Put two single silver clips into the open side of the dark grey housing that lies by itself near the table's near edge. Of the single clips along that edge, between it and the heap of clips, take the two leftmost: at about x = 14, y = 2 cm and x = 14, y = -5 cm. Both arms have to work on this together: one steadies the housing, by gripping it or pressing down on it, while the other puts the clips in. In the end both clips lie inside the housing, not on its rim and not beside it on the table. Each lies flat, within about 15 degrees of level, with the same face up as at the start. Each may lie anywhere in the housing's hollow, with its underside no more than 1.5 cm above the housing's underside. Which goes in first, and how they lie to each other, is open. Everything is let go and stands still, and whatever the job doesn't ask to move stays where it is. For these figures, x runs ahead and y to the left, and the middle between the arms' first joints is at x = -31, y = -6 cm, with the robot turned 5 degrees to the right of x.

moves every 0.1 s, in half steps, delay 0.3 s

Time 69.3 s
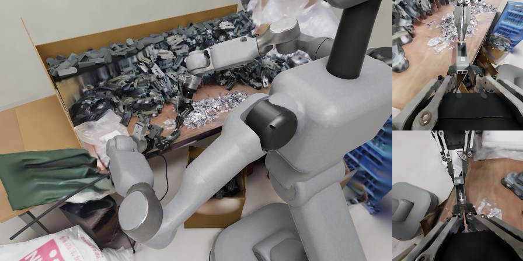C546 R479707451468583454416498555008e588611479 L474709441545558568583500445025e476642312

R500508494e500500500
R499506496e500498500
R499506496500500500505e500496500
R500504494499502502505e497492501
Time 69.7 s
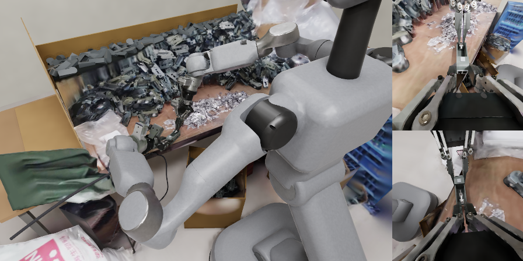C546 R479709451468583454416498555008e589614479 L474709441545558568583500445025e476642312

R501502496e497490501
R504502501
hold
hold
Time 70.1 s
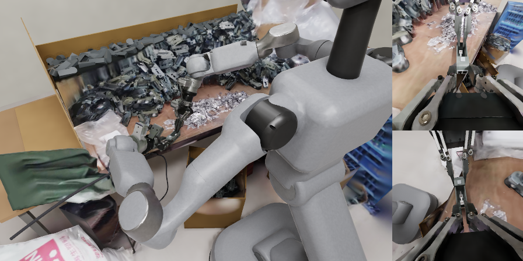C546 R479710450467582454417498556011e589615479 L474709441545558568583500445025e476642312

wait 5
R501488503
R504476506
R505466510501500498534 L500500500500500500526
R507464511501500498534 L500500500500500500526
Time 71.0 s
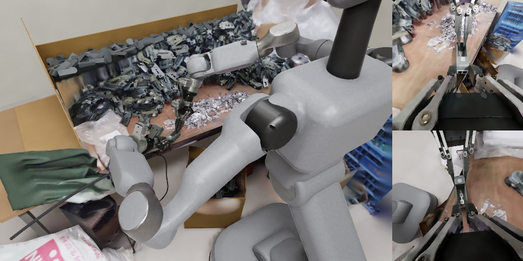C546 R479710450467583454417498555011e589614479 L474709441545558568583500445025e476642312

R506462513500500500526 L498494499502500501520
R510464514500500500509 L495488496502500501506
R511470516 L486472480
R510474514 L480462472
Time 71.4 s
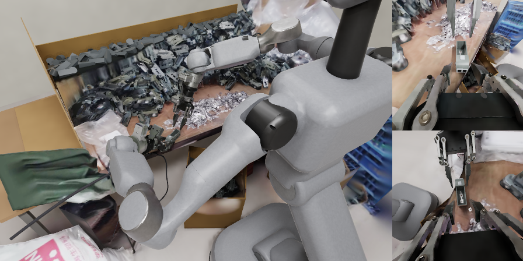C546 R480704451468583454416498555039e590610480 L473710440545559568583500445046e476641312

R508480513 L478464471
R506484513 L486470478
R507488511 L491472484
R508492509 L493476489
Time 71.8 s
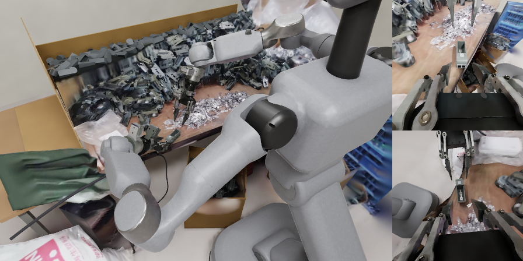C546 R482699454468583454416498555044e593607482 L470706436544559568584500445049e475636309

R506494506 L494480492
R505494504 L496482494
R503494503 L496482494
R503494505 L496482494
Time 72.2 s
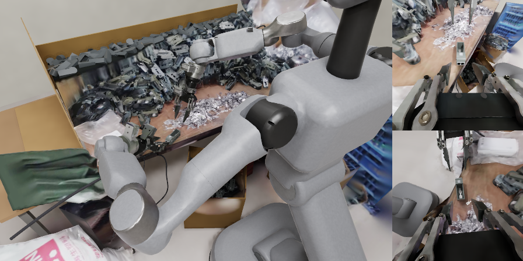C546 R483697456468583454417498555044e594606483 L468702432544559568584500445049e474631306

R504494506 L496484494
R504494506 L497486497
R503496503 L500490500
L501492503
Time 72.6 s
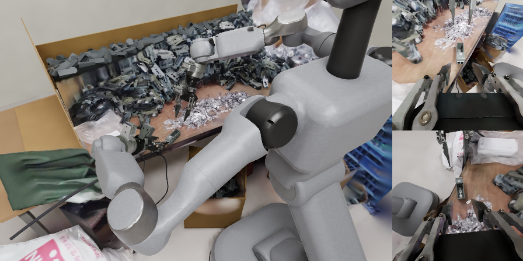C546 R483696456468583454416498555044e594605483 L467699431544559568584500445049e474629305

L503494503
L501494503
L501494503
L501492504
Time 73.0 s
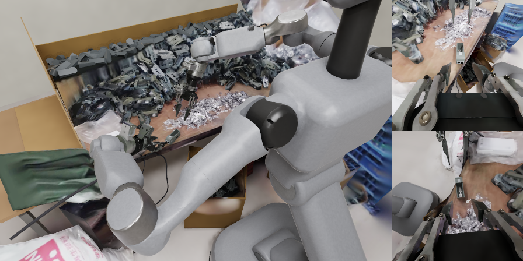C546 R484696457468583454417498555044e595605483 L466699430544559568584500445049e474628305

L501496503
hold
hold
hold
hold
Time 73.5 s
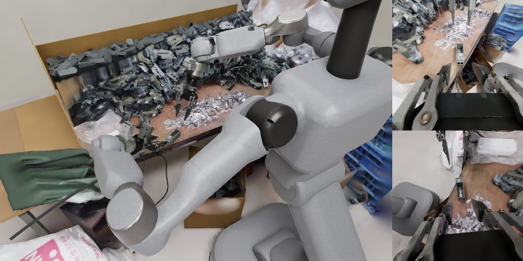C546 R484695457468583454417498555044e595605483 L466698430544558568583500445049e474628305

hold
hold
hold
hold
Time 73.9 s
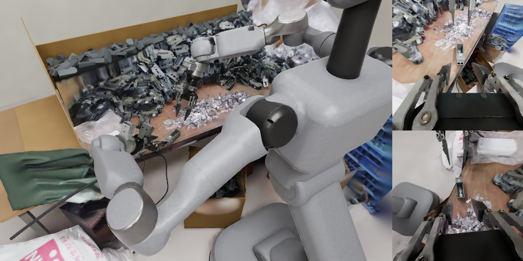C546 R484695457468583454417498555044e595605483 L466698430544558568583501445049e474628305

hold
hold
hold
hold
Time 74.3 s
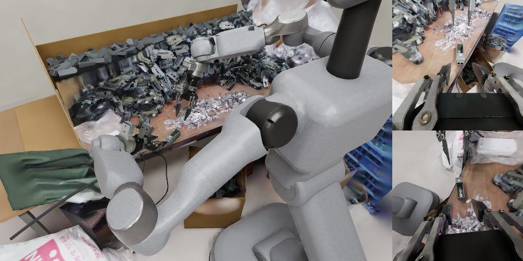C546 R484695457468583454417498555044e595605483 L466698430544558568583501445049e474628305

hold
hold
hold
hold
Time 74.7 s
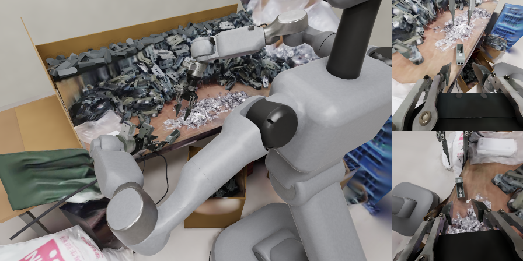C546 R484695457468583454417498555044e595605483 L466698430544558568583501445049e474628305

done
